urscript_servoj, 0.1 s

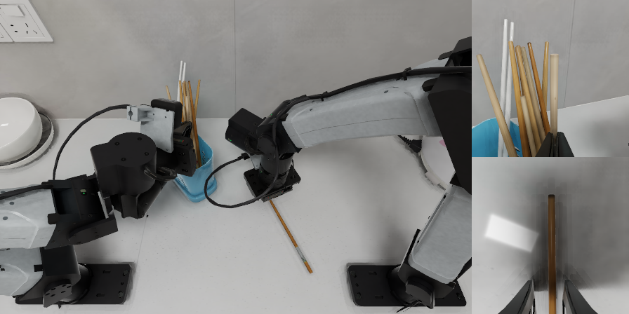R joints 52 105 61 -45 0 27, 191 -67 16, 1 1 -100, 41 -91 0, 22. L joints -60 60 18 26 -41 -14, 248 101 189, 93 -30 -20, -30 -95 6, 3. Camera -81 1 572, 56 1 -83, 1 -100 -1
servoj([0.9025, 1.8410, 1.0587, -0.7807, 0.0004, 0.4775]) # right
rq_move(198) # right
servoj([-1.0457, 1.0496, 0.3157, 0.4599, -0.7090, -0.2400]) # left
rq_move(247) # left

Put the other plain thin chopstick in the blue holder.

servoj([0.9015, 1.8637, 1.0508, -0.7770, -0.0011, 0.4765]) # right
rq_move(196) # right
servoj([-1.0454, 1.0597, 0.2865, 0.5076, -0.7084, -0.2415]) # left
rq_move(254) # left
